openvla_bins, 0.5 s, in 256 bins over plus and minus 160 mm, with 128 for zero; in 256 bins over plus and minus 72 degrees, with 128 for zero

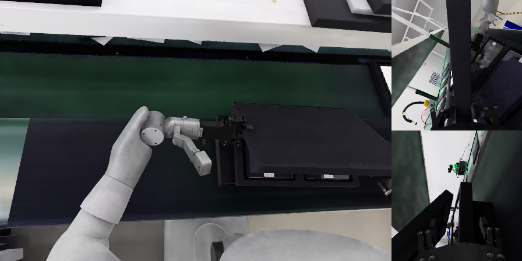R 598 43 736, -51 -84 20, 4 22 98, 70. L 141 5 587, 99 5 11, -11 79 60, 24. Camera 753, 11 -34 -94

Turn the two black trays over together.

117 132 131 121 114 125 253 130 138 158 163 128 132 0
